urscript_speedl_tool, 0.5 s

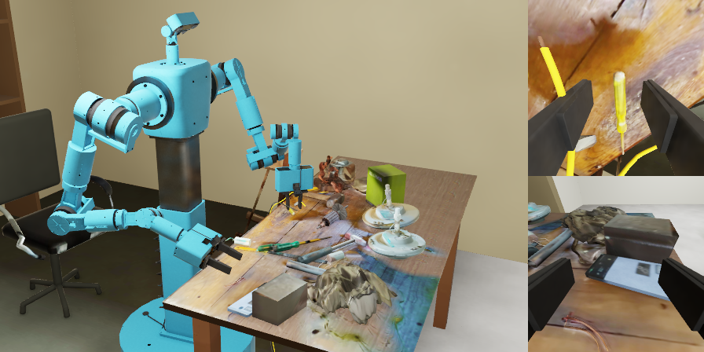R -92 768 1379, 89 33 -31, -34 3 -94, 72. L 115 825 1927, 0 100 0, -97 0 -25, 40. Camera 864, 0 34 94, 100 0 0

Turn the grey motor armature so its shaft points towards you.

speedl(in_tool([0.000, 0.000, 0.000, 0.00, 0.00, 0.00]), a=5) # right
rq_move(0) # right
speedl(in_tool([0.123, -0.109, -0.099, -0.01, 0.01, 1.17]), a=5) # left
rq_move(57) # left
